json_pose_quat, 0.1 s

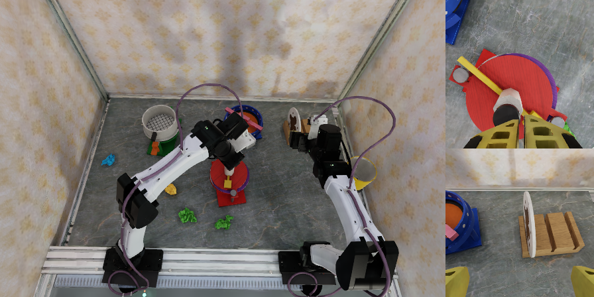R 399 -294 232, 85 2 -52, 2 -100 0, 72. L 297 -38 206, 18 -31 -93, -79 -62 5, 0. Camera -108 11 995, 50 -1 -87, 1 -100 2
{"right": {"position": [0.399, -0.294, 0.232], "rotation": [0.005, -0.873, -0.009, -0.488], "gripper": 0.072}, "left": {"position": [0.297, -0.038, 0.206], "rotation": [0.101, 0.886, -0.426, 0.153], "gripper": 0.000}}

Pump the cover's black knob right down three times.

{"right": {"rotation": [0.005, -0.872, -0.009, -0.489], "gripper": 0.073}, "left": {"position": [0.303, -0.026, 0.206], "rotation": [0.070, 0.902, -0.396, 0.159]}}
